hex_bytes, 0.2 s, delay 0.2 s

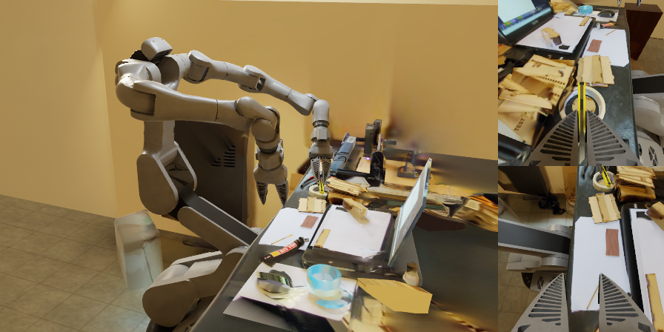R 82 695 1566, 10 91 41, 96 2 -29, 59. L 291 780 1949, -6 71 -70, -100 0 8, 12. Camera 818, 0 34 94, 100 0 0

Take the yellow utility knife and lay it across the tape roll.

7F27EF8148087FF8048007F27FF7FE8087F4809FFF
